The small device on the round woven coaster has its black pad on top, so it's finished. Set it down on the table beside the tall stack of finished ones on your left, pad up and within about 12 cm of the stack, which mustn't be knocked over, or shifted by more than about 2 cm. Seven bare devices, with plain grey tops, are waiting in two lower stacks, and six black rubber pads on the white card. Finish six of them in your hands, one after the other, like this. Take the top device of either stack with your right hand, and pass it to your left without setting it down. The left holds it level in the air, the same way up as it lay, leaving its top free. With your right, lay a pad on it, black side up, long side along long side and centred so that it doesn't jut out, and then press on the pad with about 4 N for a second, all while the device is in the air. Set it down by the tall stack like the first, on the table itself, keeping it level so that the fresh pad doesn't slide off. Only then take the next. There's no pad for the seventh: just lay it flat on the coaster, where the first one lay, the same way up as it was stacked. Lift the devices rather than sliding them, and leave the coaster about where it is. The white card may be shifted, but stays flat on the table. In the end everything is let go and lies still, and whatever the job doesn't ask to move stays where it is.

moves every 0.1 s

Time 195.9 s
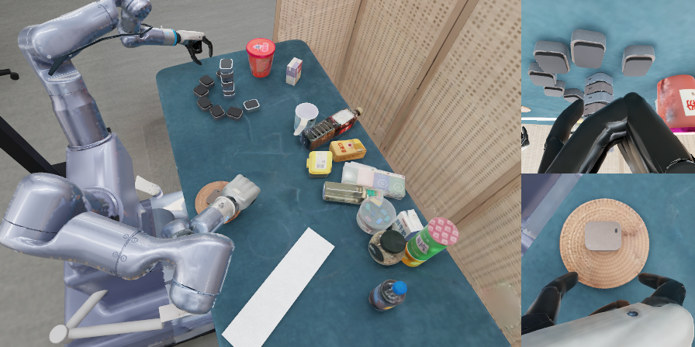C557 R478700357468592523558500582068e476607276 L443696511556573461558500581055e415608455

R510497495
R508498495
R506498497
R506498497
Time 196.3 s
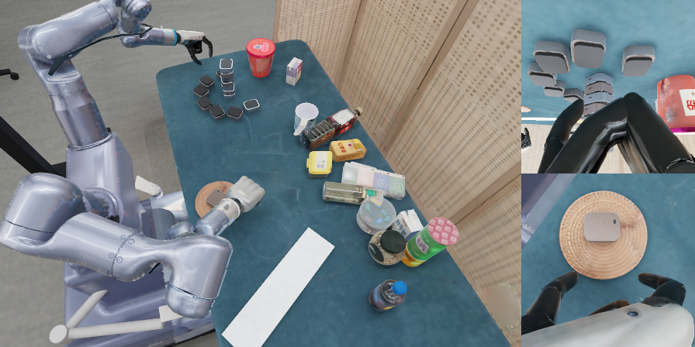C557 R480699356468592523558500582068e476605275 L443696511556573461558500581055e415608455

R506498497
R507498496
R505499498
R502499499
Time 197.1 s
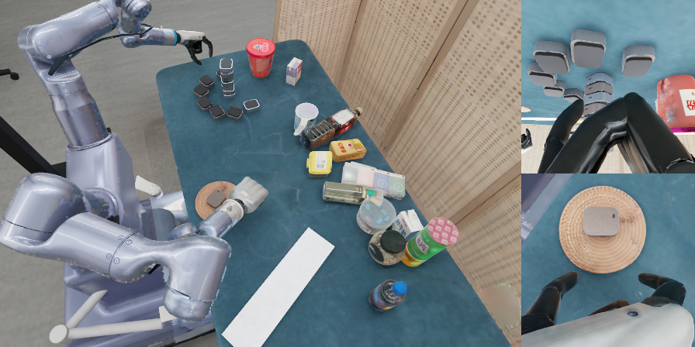C557 R482698354468592522558500582068e475603274 L443696511556573461558500581055e415608455

hold
hold
hold
hold
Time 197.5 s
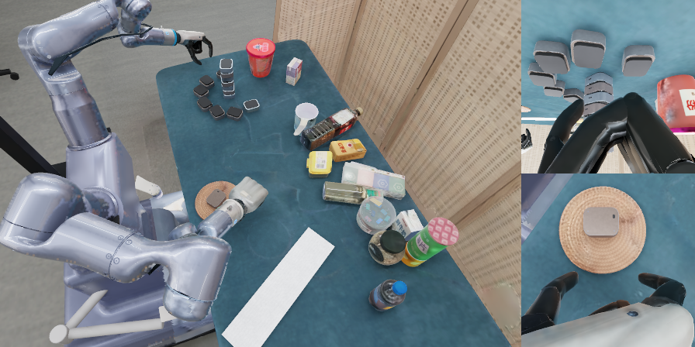C557 R482698354468592522558500582068e475603274 L443696511556573461558500581055e415608455

hold
hold
hold
hold
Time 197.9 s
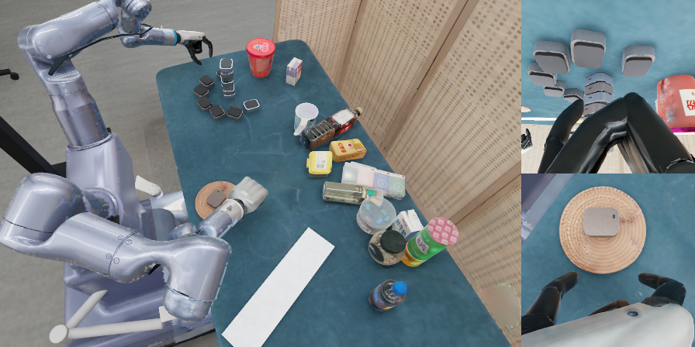C557 R482698354468592522558500582068e475603274 L443696511556573461558500581055e415608455

done
